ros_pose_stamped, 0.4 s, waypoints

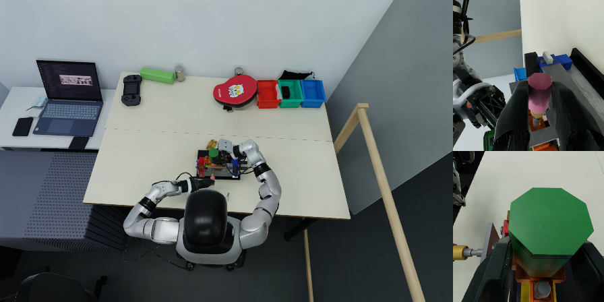R 338 8 156, -3 87 -49, 100 4 1, 41. L 231 13 131, 28 -92 -26, 0 27 -96, 17. Camera -155 -40 1126, 48 0 -88, 3 -100 2
right_pose: {position: {x: 0.3379, y: 0.0083, z: 0.1558}, orientation: {x: -0.598, y: -0.624, z: -0.352, w: 0.360}}
right_gripper: {position: 0.0413}
left_pose: {position: {x: 0.2307, y: 0.0130, z: 0.1315}, orientation: {x: -0.085, y: 0.790, z: -0.597, w: 0.111}}
left_gripper: {position: 0.0168}

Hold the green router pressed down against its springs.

right_pose: {position: {x: 0.3377, y: 0.0084, z: 0.1560}, orientation: {x: -0.598, y: -0.624, z: -0.352, w: 0.360}}
right_gripper: {position: 0.0000}
left_pose: {position: {x: 0.2326, y: 0.0116, z: 0.1318}, orientation: {x: -0.084, y: 0.789, z: -0.598, w: 0.107}}
left_gripper: {position: 0.0000}
